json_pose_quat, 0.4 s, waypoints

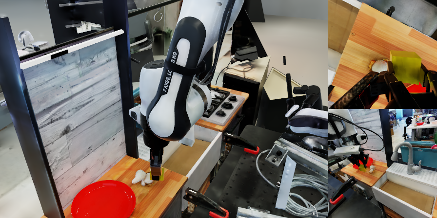R 510 45 79, 2 0 -100, -49 87 -1, 38. Camera 152 563 656, 47 -73 -50, -84 -54 0
{"arm": {"position": [0.510, 0.045, 0.079], "rotation": [0.011, -0.254, 0.967, -0.003], "gripper": 0.038}}

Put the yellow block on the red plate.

{"arm": {"position": [0.584, 0.163, 0.082], "rotation": [0.001, 0.005, 1.000, 0.000], "gripper": 0.000}}
